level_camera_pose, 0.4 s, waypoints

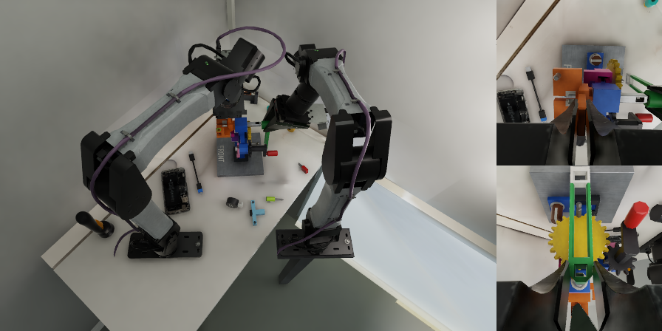R 63 680 486, -35 93 -3, 7 -1 -100, 24. L -44 627 485, -4 82 57, 100 1 7, 8. Camera 837, 1 88 47, 100 -1 0
R516670372465593497507499400024 L489657371496582557600501507008

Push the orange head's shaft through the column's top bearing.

R516669372465594498507501400011 L489657371496582557600501506000
